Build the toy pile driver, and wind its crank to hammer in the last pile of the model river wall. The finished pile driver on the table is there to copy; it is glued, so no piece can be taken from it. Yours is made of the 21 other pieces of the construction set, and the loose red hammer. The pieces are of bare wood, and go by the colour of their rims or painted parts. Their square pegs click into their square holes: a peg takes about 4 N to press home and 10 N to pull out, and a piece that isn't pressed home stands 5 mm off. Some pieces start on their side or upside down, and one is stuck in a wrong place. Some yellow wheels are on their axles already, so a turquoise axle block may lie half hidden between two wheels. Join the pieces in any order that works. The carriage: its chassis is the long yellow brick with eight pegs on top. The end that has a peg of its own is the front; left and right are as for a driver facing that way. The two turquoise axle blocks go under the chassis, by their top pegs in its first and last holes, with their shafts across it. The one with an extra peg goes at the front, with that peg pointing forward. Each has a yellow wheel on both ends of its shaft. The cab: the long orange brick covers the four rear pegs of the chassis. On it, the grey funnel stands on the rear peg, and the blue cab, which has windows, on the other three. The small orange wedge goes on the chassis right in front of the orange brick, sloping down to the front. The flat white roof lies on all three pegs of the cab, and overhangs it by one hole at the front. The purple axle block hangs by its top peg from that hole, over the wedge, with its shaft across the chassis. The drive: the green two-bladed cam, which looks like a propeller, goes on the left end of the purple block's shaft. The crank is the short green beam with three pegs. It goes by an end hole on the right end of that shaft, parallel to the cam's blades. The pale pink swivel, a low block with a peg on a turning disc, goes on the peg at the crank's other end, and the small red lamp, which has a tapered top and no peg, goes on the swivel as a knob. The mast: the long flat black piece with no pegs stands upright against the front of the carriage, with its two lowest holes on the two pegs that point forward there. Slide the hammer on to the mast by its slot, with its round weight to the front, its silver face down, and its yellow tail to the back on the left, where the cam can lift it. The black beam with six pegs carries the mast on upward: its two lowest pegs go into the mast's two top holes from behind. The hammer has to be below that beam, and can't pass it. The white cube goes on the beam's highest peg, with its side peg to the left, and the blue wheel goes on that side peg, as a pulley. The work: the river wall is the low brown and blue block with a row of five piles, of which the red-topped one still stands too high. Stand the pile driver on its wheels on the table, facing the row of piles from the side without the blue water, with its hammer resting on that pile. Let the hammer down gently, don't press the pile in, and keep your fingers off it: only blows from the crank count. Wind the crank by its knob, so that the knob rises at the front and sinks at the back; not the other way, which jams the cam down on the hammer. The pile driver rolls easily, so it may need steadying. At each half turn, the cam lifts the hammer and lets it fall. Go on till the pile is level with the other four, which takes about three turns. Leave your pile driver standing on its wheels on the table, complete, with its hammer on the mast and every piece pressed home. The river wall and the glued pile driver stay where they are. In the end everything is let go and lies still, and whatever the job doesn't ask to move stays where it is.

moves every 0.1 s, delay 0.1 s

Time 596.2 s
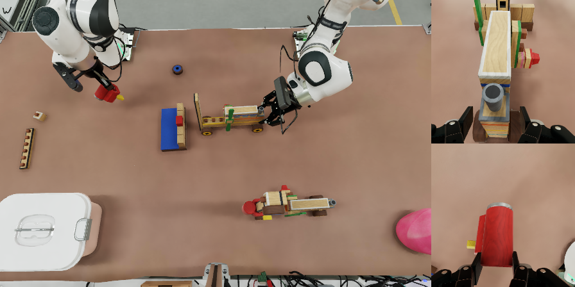C569 R383689392498599516435486575043e392575492 L535711363429570494492501600064e603569430

R570452473506510477490
R571454472507510477490
R571455470508510477490
R571455469509510476490
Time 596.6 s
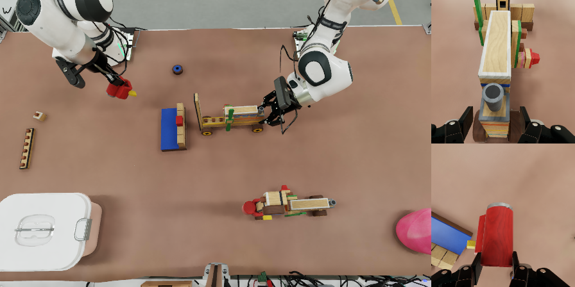C569 R402674386515597518439495579043e390573489 L535711363429570494492501600064e603569430

R571455467509511476490
R570454466510511476490
R569453465510511476490
R570453465511510476490
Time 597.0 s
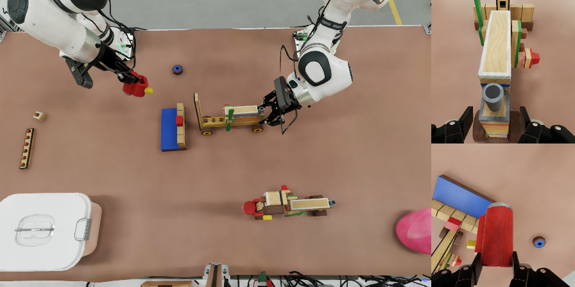C569 R421662380533592520445501584043e386569482 L535711363429570494492501600064e603569430

R570454464511510476490
R563459466511509477490
R555463468511508479490
R549467468510508480490
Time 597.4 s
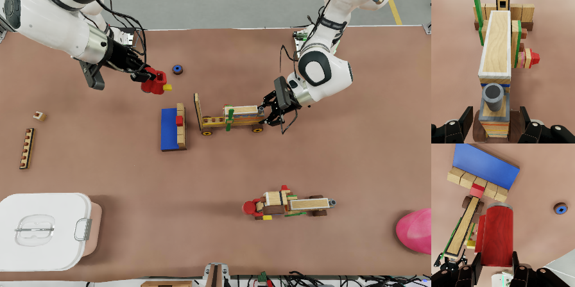C569 R440650375550584523452504588043e382566473 L535711363429570494492501600064e603569430

R536474470508508483490
R536476468508508482490
R537476467508509481490e474494455
R540476466509510480490
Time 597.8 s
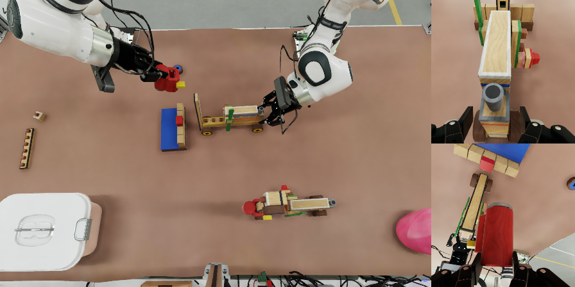C569 R452643371560576526456505590043e378564466 L535711363429570494492501600064e603569430

R531480469508509483490
R529485470509508482490
R527489470509509482490
R524491471509509483490
